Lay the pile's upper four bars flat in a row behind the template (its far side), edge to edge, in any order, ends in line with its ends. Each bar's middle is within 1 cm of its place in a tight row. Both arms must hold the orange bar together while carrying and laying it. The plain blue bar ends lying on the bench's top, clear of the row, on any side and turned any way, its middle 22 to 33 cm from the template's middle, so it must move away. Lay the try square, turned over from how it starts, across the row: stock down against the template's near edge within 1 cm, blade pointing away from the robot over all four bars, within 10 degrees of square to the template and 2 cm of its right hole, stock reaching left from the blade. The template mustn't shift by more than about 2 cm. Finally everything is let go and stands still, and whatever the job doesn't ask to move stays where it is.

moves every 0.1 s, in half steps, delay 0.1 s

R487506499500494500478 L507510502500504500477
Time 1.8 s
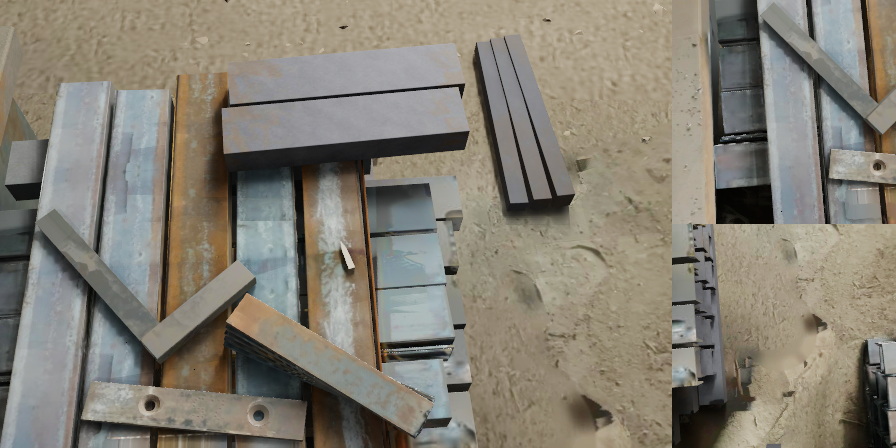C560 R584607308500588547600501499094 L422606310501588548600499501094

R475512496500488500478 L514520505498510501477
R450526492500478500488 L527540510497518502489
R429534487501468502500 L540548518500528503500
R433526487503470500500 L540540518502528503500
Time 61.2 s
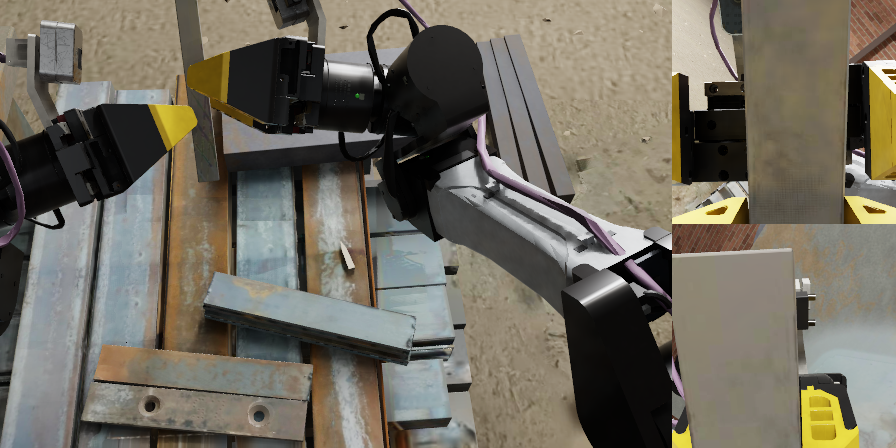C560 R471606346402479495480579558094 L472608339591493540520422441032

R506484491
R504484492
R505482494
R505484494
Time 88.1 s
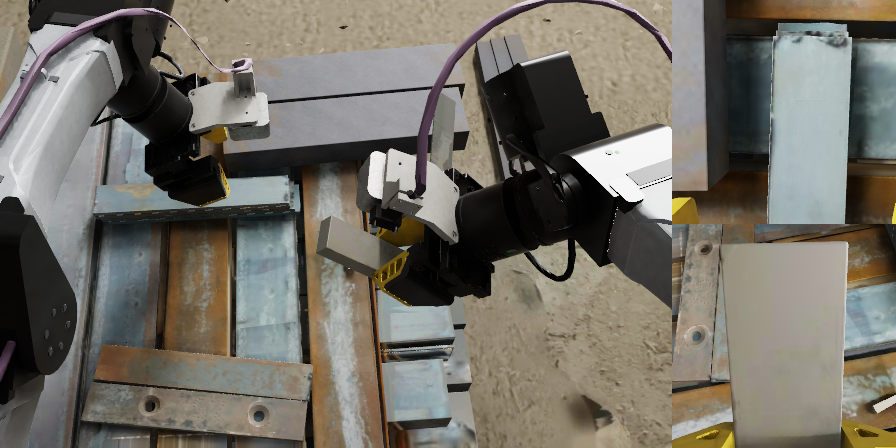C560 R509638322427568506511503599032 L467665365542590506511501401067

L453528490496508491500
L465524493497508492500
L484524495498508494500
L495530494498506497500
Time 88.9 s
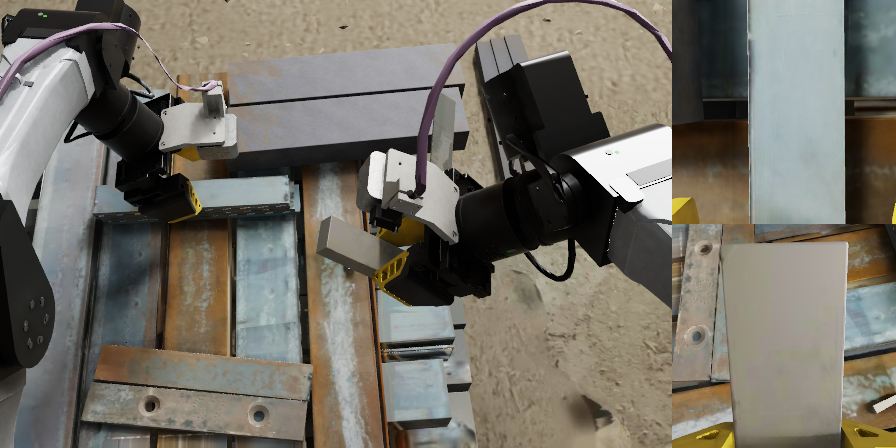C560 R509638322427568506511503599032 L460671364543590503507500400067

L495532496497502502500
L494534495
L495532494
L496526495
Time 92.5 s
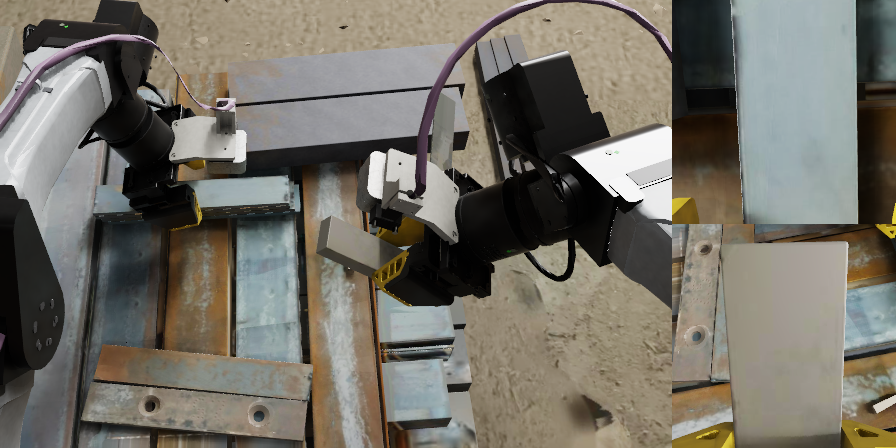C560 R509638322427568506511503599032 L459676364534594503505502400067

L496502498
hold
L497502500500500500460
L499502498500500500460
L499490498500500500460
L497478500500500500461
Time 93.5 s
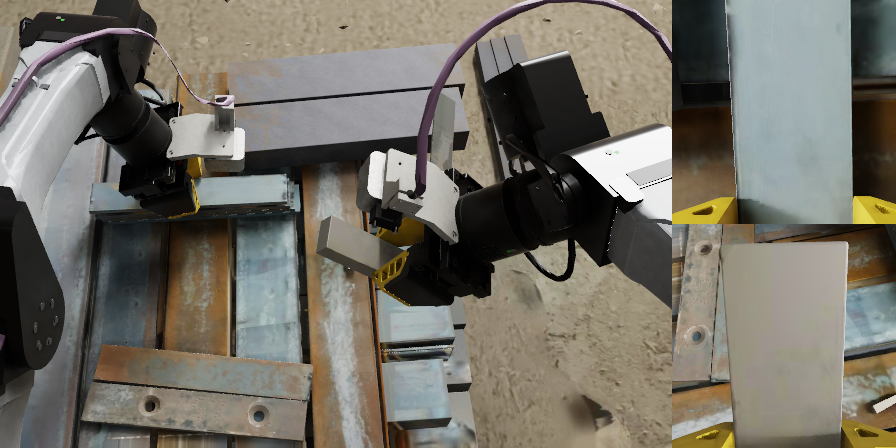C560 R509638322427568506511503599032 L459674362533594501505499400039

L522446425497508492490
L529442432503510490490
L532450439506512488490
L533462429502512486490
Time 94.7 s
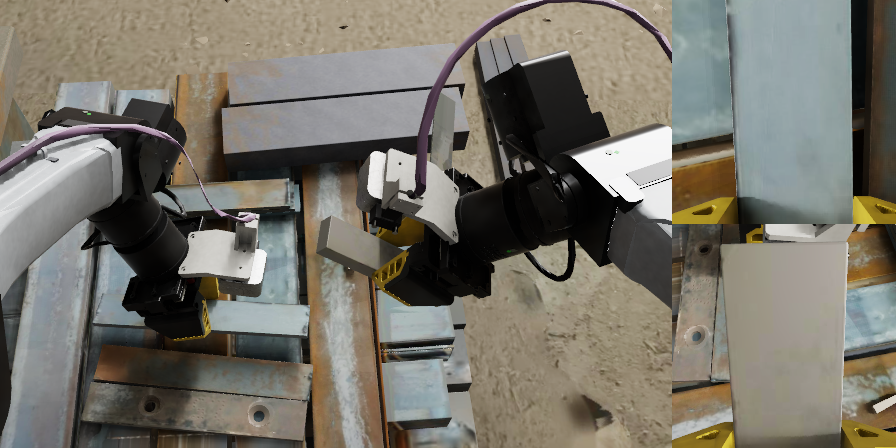C560 R509638322427568506511503599032 L466676325533592479491481402039

L516498491506502495490
L514496495508502497490
L509496496506500498490
L506496498
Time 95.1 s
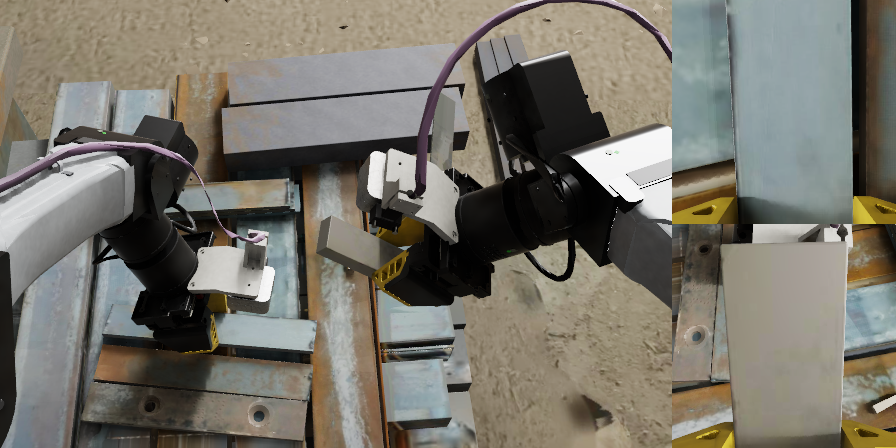C560 R509638322427568506511503599032 L468679323533592480489482402039

L503498498504500499490
L503498498
L503502498
L503504498504500502490
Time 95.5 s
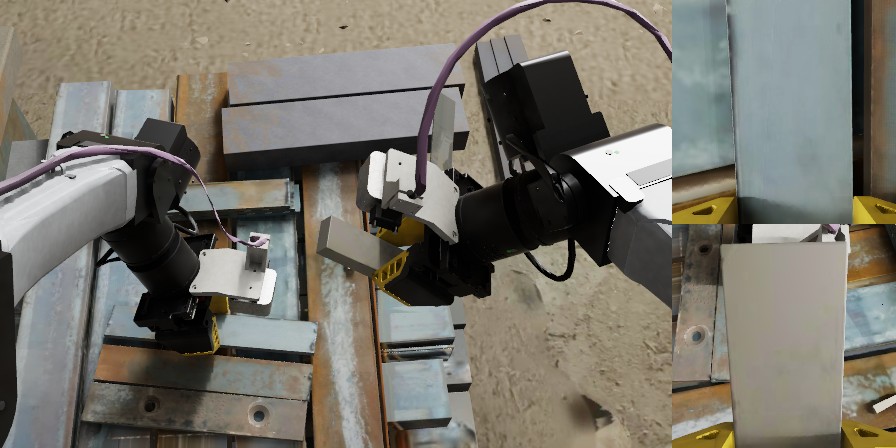C560 R509638322427568506511503599032 L468680323533592480489483402039

L503504498
L503504498
L502504496
L502504496
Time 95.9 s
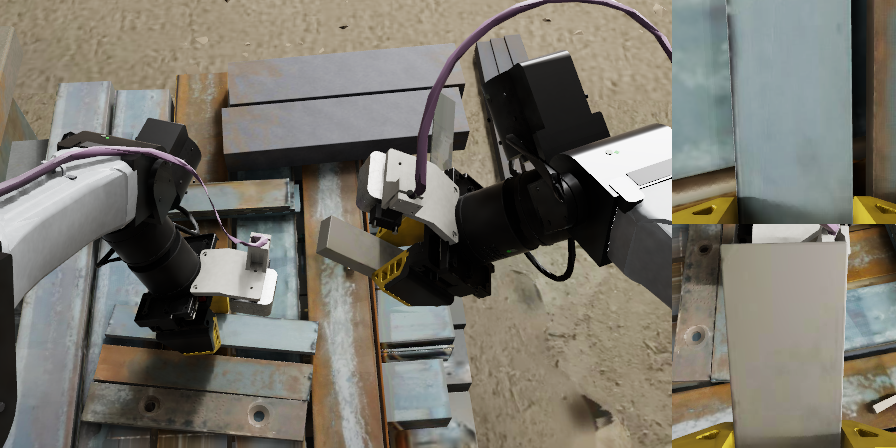C560 R509638322427568506511503599032 L468680323533593481489484402039

L502504496
L502504496
L499504496
L499504496
L499504496
L499502496
L500500497
L499494498500500500527
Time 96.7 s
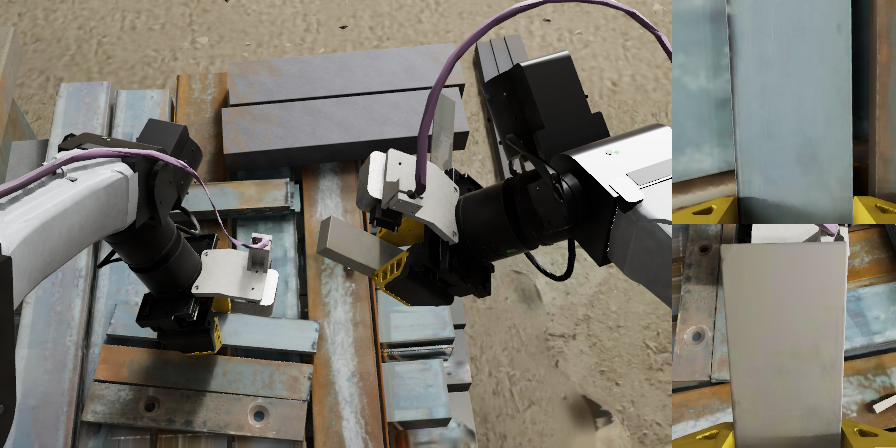C560 R509638322427568506511503599032 L468680323532593482489484402039

L500488500500500500527
L500468500500500500525
L500446500
L501422519503498498500
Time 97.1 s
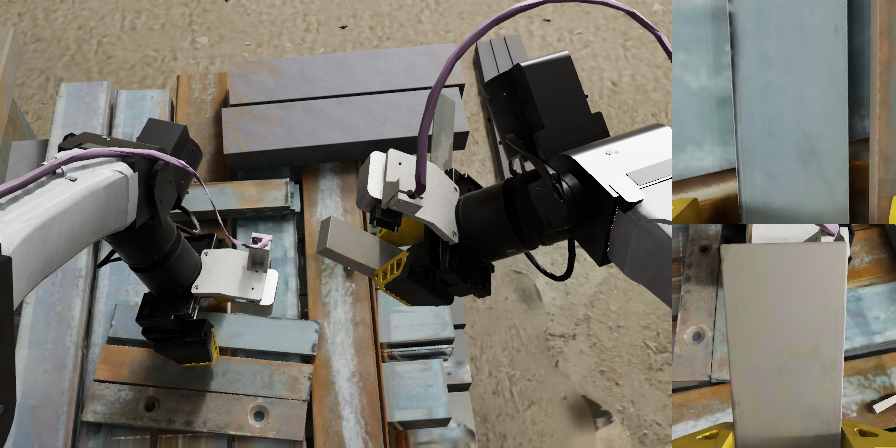C560 R509638322427568506511503599032 L468679323532593482489485402065

L502404536505494494500
L500410557507490492500
L497428564506488491500
L493452562502486489500
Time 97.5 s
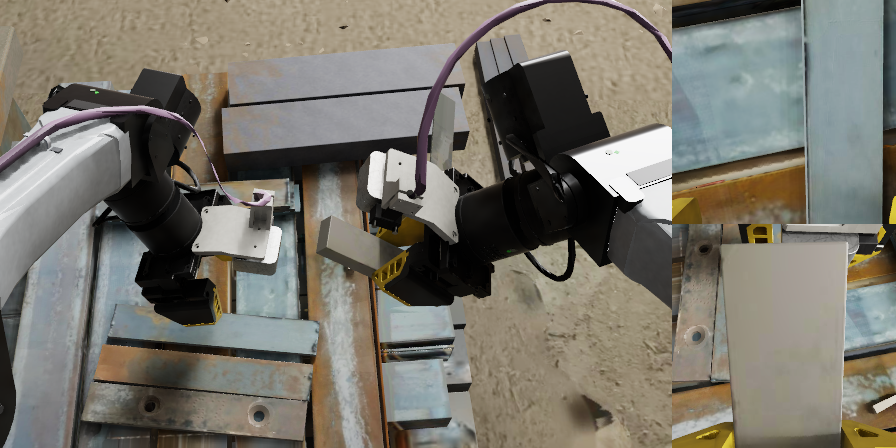C560 R509638322427568506511503599032 L470667333534594490490493401065

L492478560495484486500
L495486561494484485500
L499480567498484484500
L500474572500484483500
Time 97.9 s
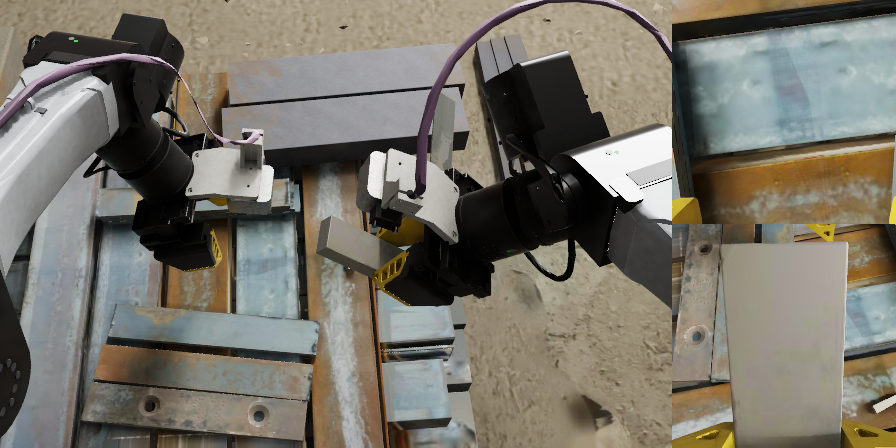C560 R509638322427568506511503599032 L469663346538592497497498400065

L501474566500484483500
L501482556498486484500
L498490538495488486500
L498500528495490489500
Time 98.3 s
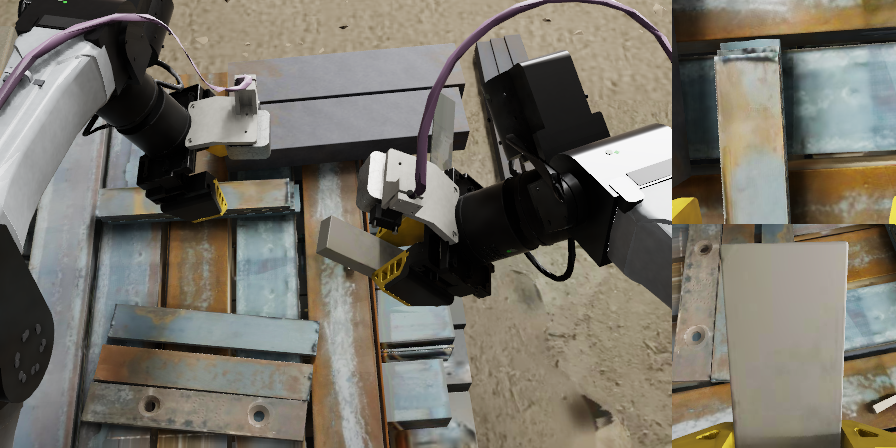C560 R509638322427568506511503599032 L469659358543590505503504400065

L498506521494492492500
L497510520494492495500
L497510517495494496500
L496510515495494496500
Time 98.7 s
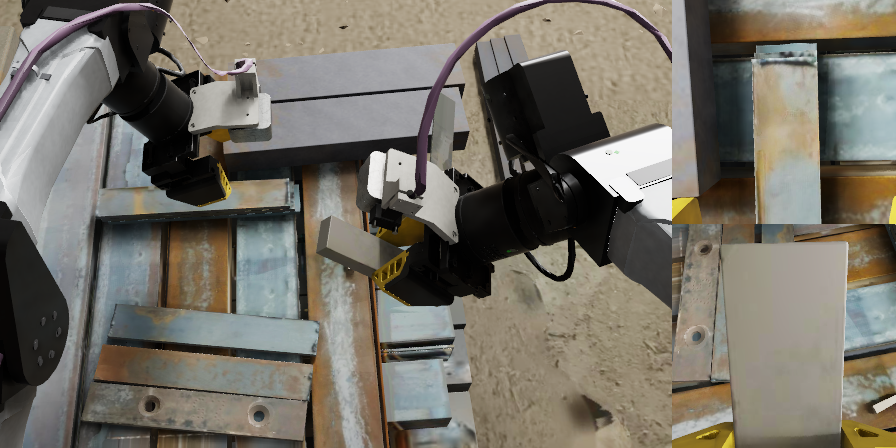C560 R509638322427568506511503599032 L470660363544590507506505400065

L495508506495496496500
L492510503494496499500
L493516500496496501500
L493520500495496504500
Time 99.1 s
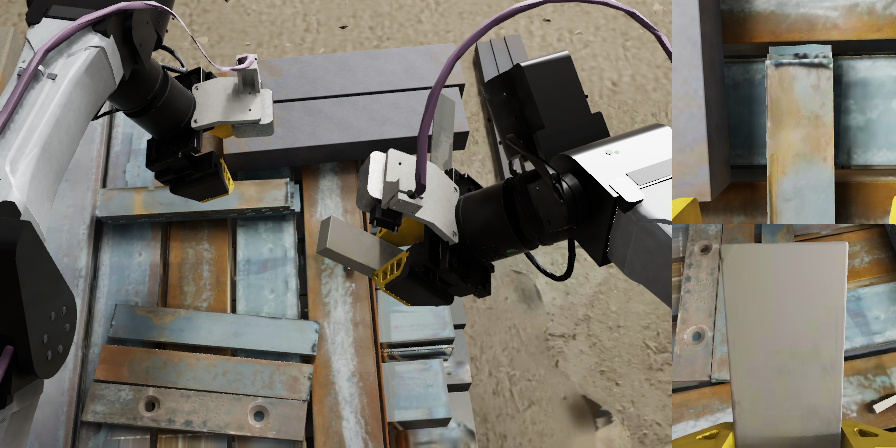C560 R509638322427568506511503599032 L470660364544590507507505400065

L493520500495496504500
L493518500
L494518499
L494518499
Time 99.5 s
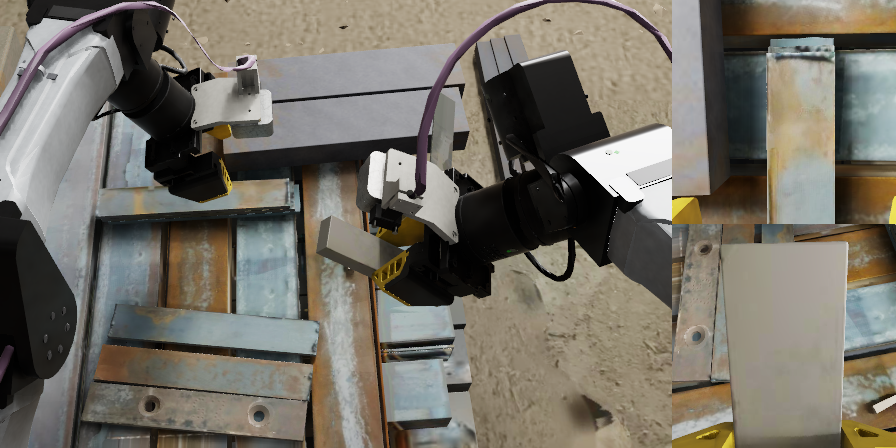C560 R509638322427568506511503599032 L469661365542590507508504400065

L494516499
L494514499
L496514498
L496514498
L496514498
L496514498
L496516498
L496514498
L497514500
L497514500
L497514500
L497510500
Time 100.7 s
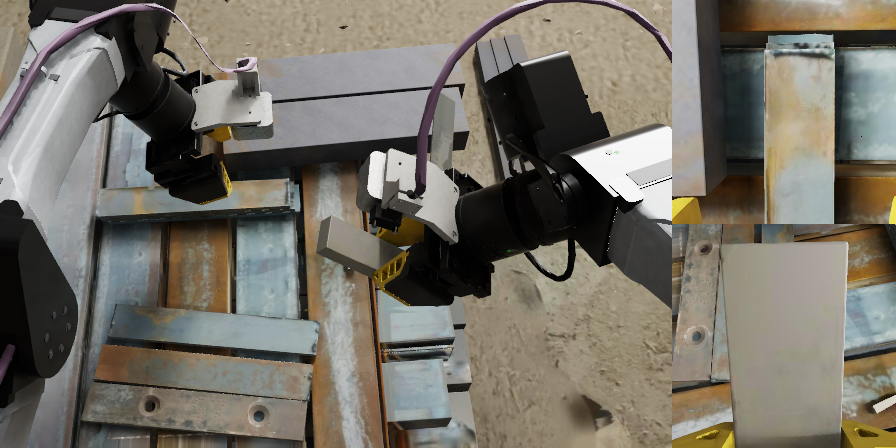C560 R509638322427568506511503599032 L469662364542591507508503400065

L499508498
L499506498
L497508500
L497508500
L497508500
L499508498
L499508498
L497506500
L499506498
L499506498
L484514499496500495500
L472524498495502494500
L456540497494502492500
L450546499493504490500
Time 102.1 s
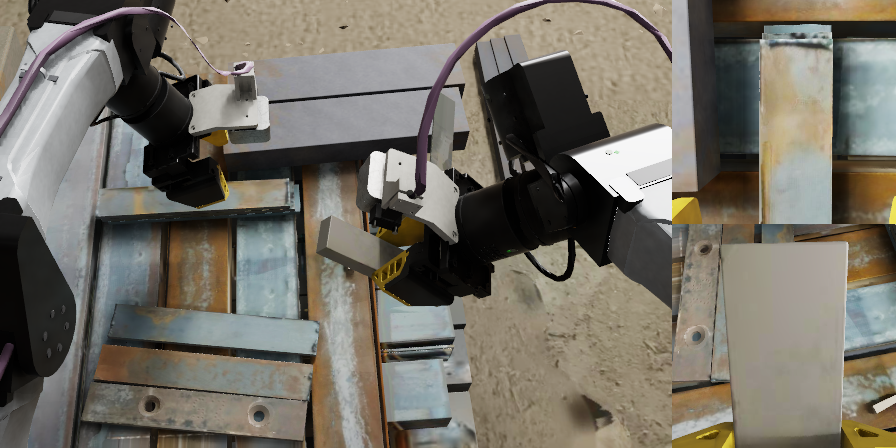C560 R509638322427568506511503599032 L466665364542591505509501400065

L457546499496504491500
L472536498496506491500
L488530497498506494500
L496526498499506496500
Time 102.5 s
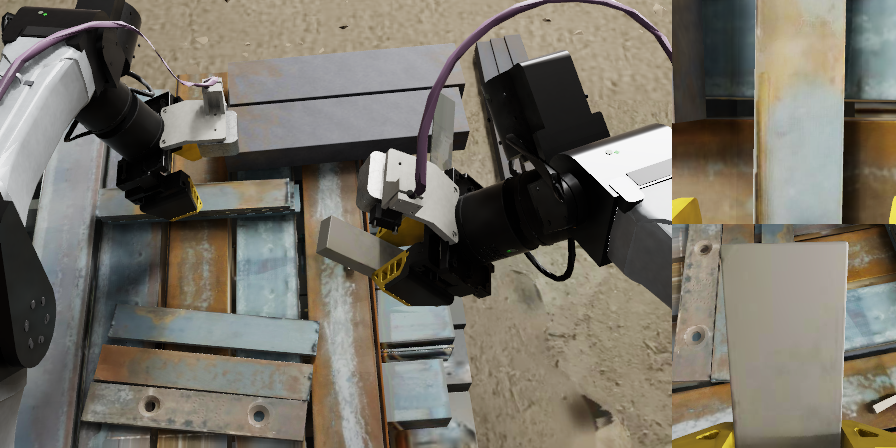C560 R509638322427568506511503599032 L460671364542590503510499400065

L499524498
L497524500499504498500
L494524499
L494526499498504501500
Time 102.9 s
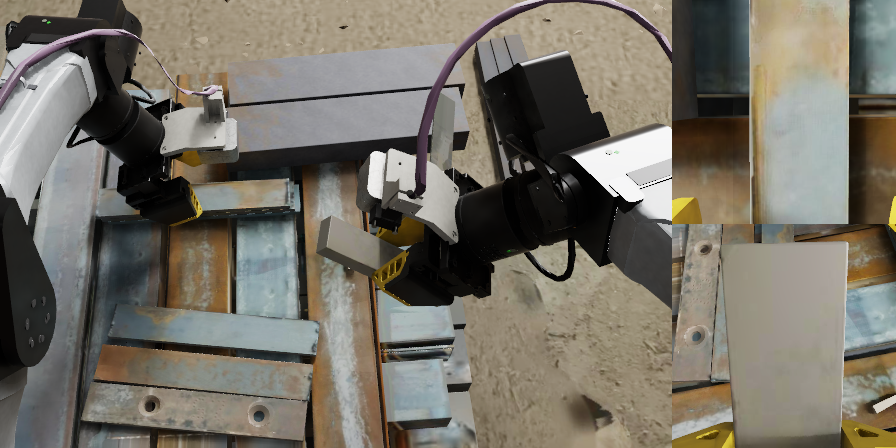C560 R509638322427568506511503599032 L459674364543590503508499400065

L495526496
L494526499
L495520496
L496516498
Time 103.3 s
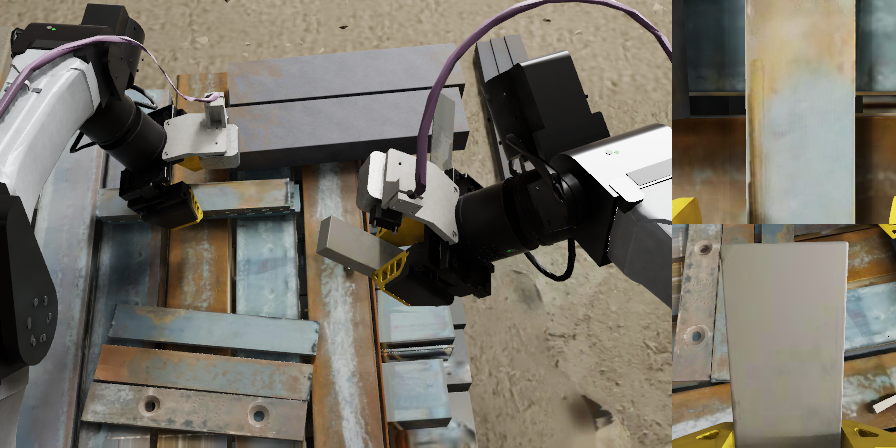C560 R509638322427568506511503599032 L459676364542591502508499400065

L495512496
L495510496
L495510496
L496510495
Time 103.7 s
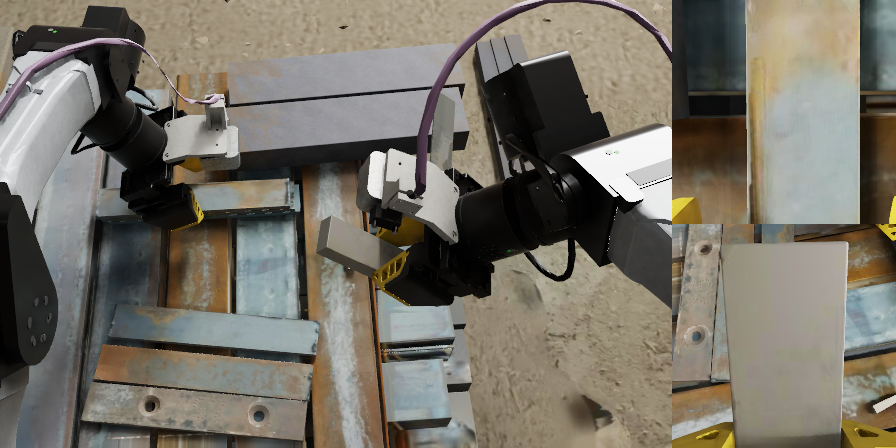C560 R509638322427568506511503599032 L459677364542591502508499400065

L496508495
L495508496
L495508496
L496508495
L496508495
L496508495
L496508495
L495508496
L496508495
L496508495
L496508495
L495508496
L495508496
L496508495
L495508496
L496508495
L496508495
L495508496
L495508496
L498506497499502506500
L499506498501502509500
L499506498500502507500
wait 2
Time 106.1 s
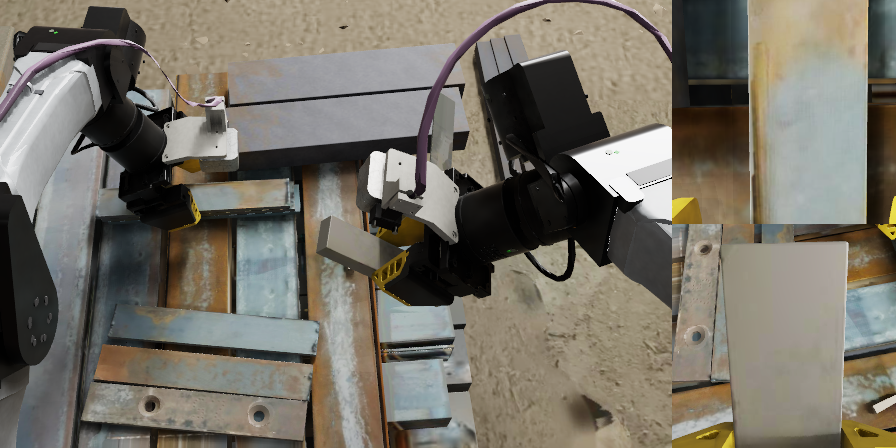C560 R509638322427568506511503599032 L458678365539592503508500400065

L503500498
L503500498
L503500498
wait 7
L500500497500500500460
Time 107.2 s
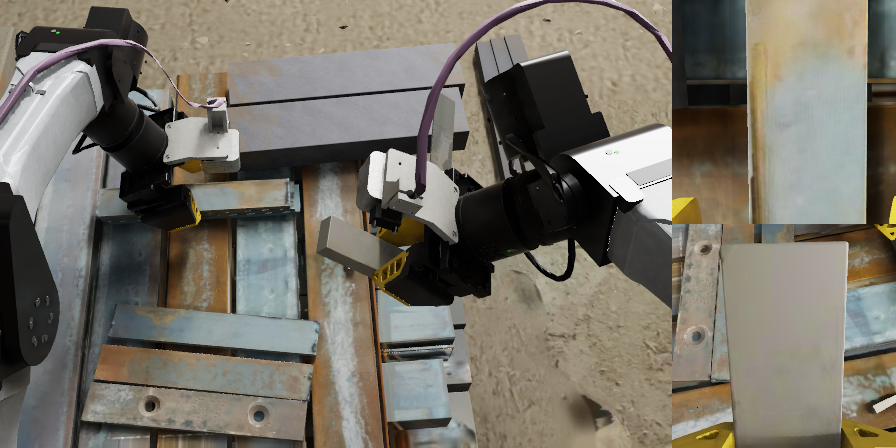C560 R509638322427568506511503599032 L458678365539592503508500400065

L500500497500500500460
L502488499500500500460
L500474500500500500462
L505452489499502498462
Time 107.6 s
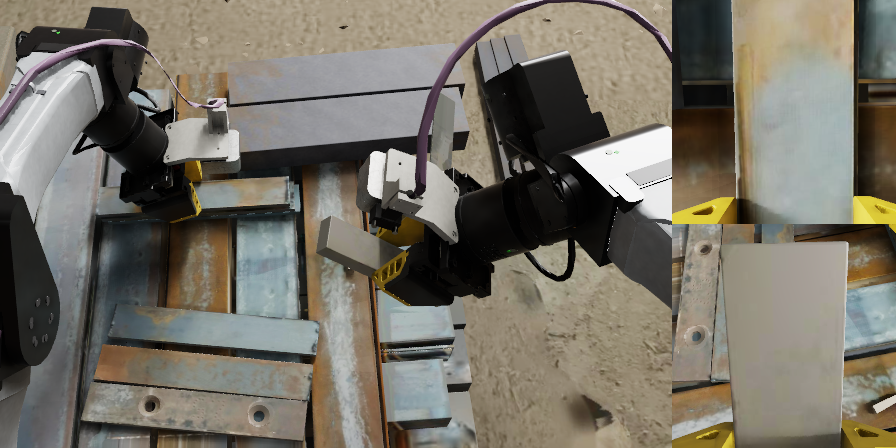C560 R509638322427568506511503599032 L458678364539592502507499400039

L509432479499504498462
L520436453495508494490
L529440432494512492490
L531438433497512490490
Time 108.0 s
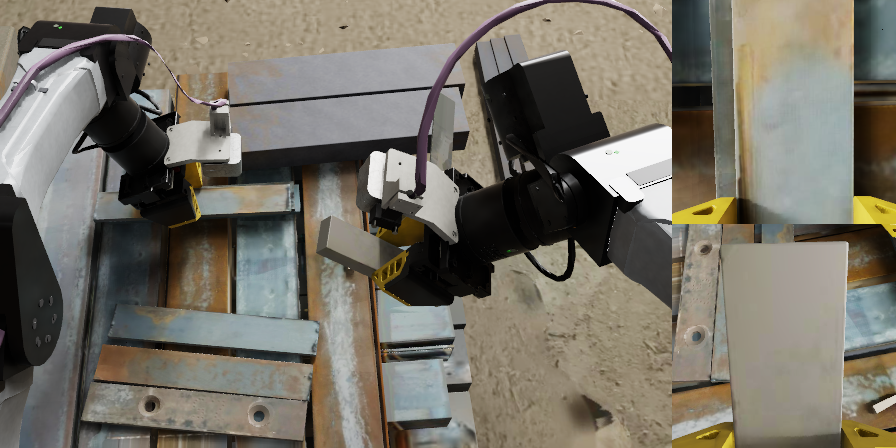C560 R509638322427568506511503599032 L459677359538593495506493400039

L534436431501512487490
L538442433504512485490
L540450429501512482490
L543462437503514483490
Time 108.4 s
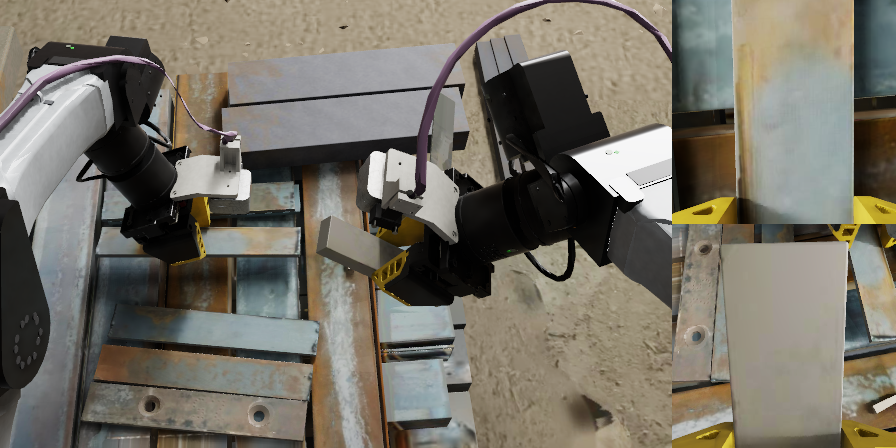C560 R509638322427568506511503599032 L463675346538591485500484401039

L539470449507512485490
L534474458508510487490
L527480476510508490490
L521482495511504492490
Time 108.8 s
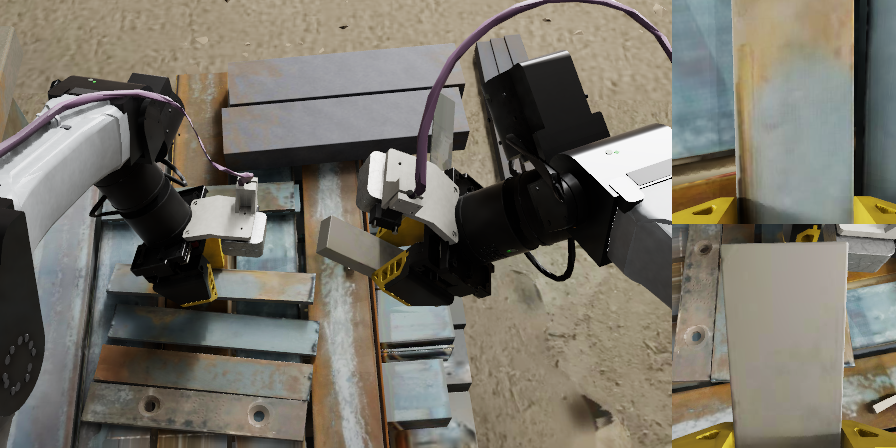C560 R509638322427568506511503599032 L467678335537590478494479402039

L517484503512502493490
L512484503512502493490
L510484503511502495490
L510490503509502496490
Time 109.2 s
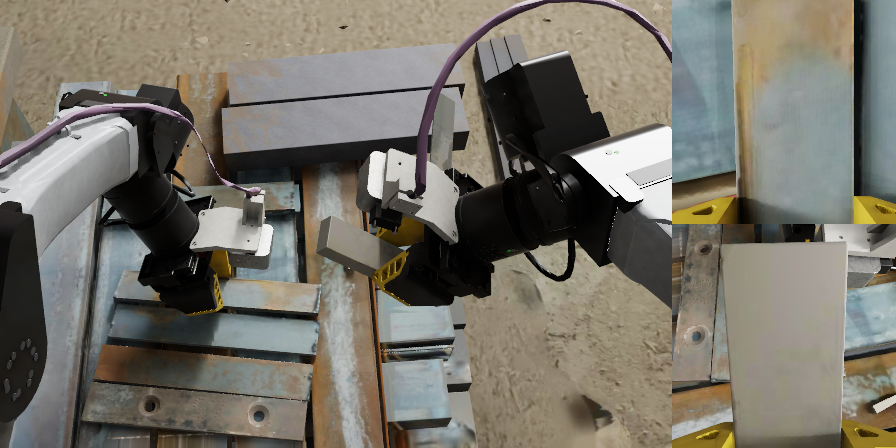C560 R509638322427568506511503599032 L468680334537590479492480402039

L510494503509502499490
L510498503509502499490
L510500503509502499490
L507504502507500500490
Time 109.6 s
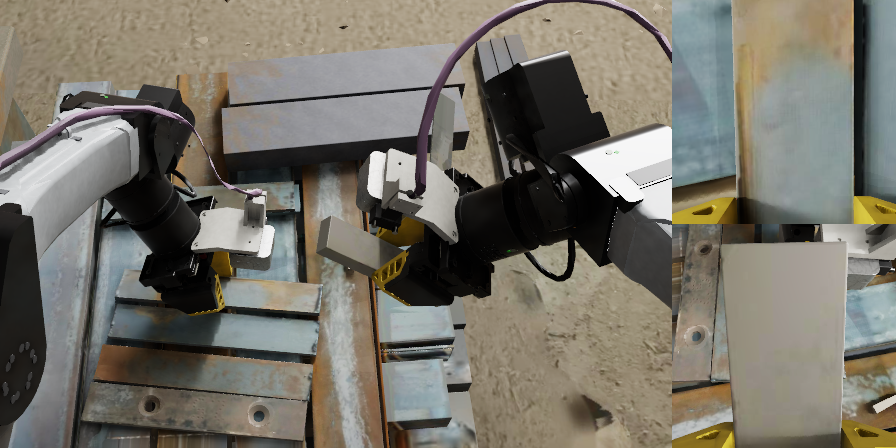C560 R509638322427568506511503599032 L468680334537591480492482402039

L506504501
L506504501
L506504501
L506504501
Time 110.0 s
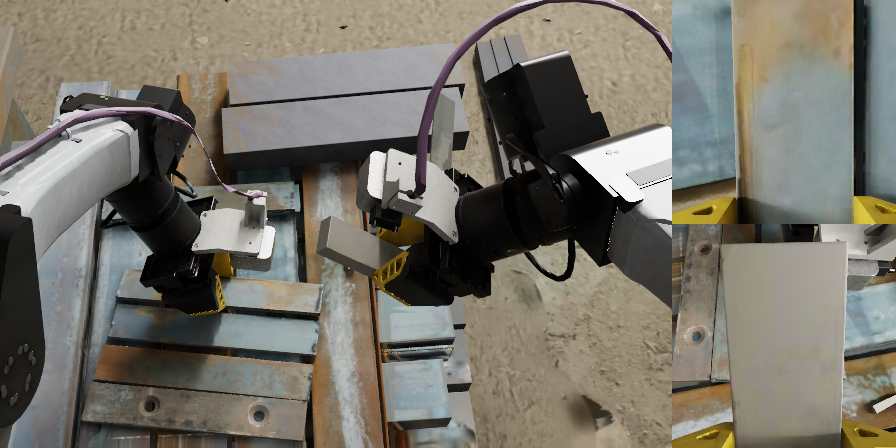C560 R509638322427568506511503599032 L468680334537591481492483402039

L506504501
L504504502
L504504502
L506504501
L504504502
L503502500
L503500500
L503494500504500499527
L500488500504500499527
L500468500504500499525
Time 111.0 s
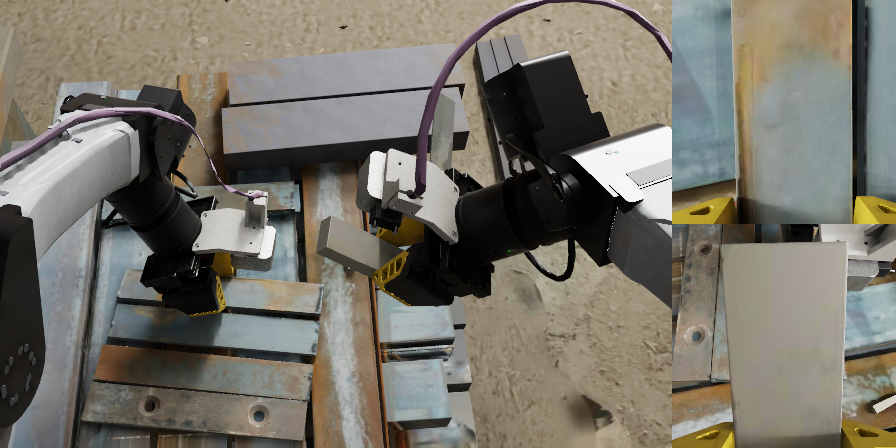C560 R509638322427568506511503599032 L469680334537591481491483402052

L498446501
L501420522508496497500
L501398542511492495500
L502402563516488491500
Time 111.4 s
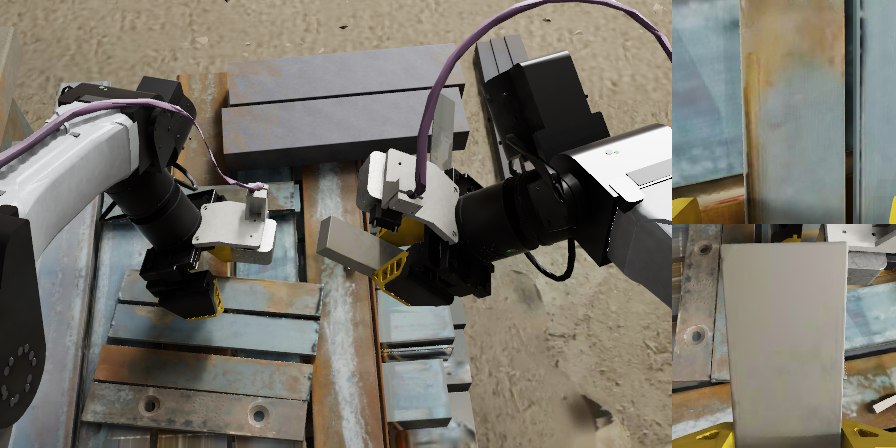C560 R509638322427568506511503599032 L469676336537591482491484402065

L502422568513484491500
L500450564507482490500
L497472567503480488500
L496484562502480489500
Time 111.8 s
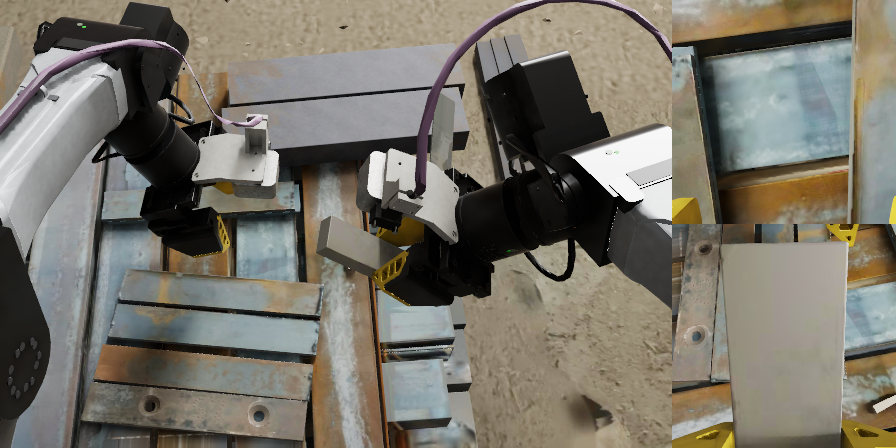C560 R509638322427568506511503599032 L471663351541591496496498400065

L497482557503482488500
L500478547503484488500
L500484537503486490500
L499494533502488493500
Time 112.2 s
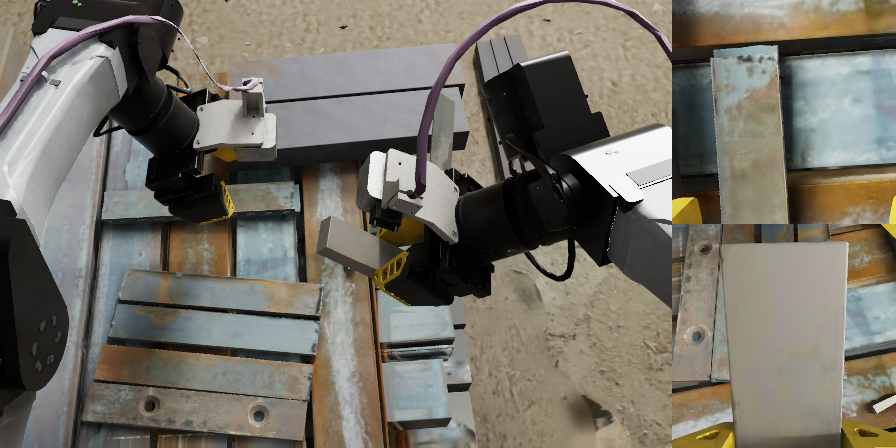C560 R509638322427568506511503599032 L471662359543590502502501400065

L497502527501488494500
L496504525500490497500
L495502524502490496500
L494502522502492499500
